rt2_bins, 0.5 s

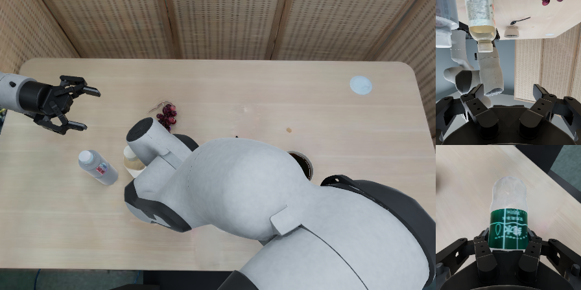R 340 -27 43, -29 -39 -87, -78 62 -1, 56. L 518 248 248, -19 -98 -4, 98 -19 0, 85. Camera 194 -69 894, 35 1 -94, 3 -100 0

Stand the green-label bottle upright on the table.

0 128 128 128 128 128 128 205 128 128 128 128 128 128 0
